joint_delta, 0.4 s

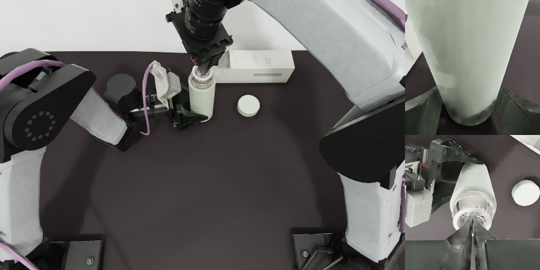R joints 40 130 138 -80 3 11, 358 -13 185, 27 16 -95, 48 -87 -1, 1. L joints -26 136 50 84 54 0, 354 -14 35, 18 -98 -2, -98 -18 2, 60. Camera 54 0 549, 39 -3 -92, -3 -100 2

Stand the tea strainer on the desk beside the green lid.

R501493526489499496499 L500500500501500500459
